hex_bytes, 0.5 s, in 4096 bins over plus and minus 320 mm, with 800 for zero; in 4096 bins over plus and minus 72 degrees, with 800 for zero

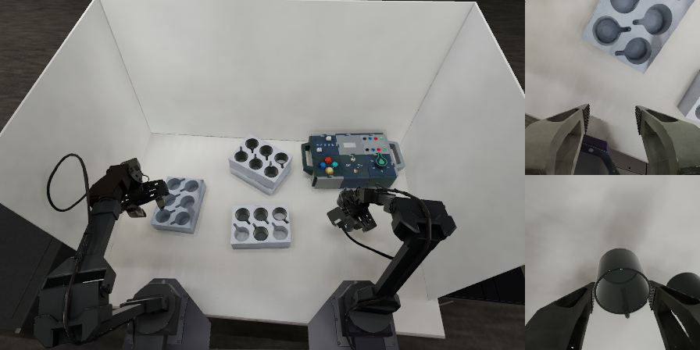R 301 970 406, 0 100 1, -39 -1 92, 49. L -349 788 365, 1 100 1, 92 -1 39, 46. Camera 1030, -2 85 53, 100 2 0

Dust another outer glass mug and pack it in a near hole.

7789046986657107C675E800800800800800800515
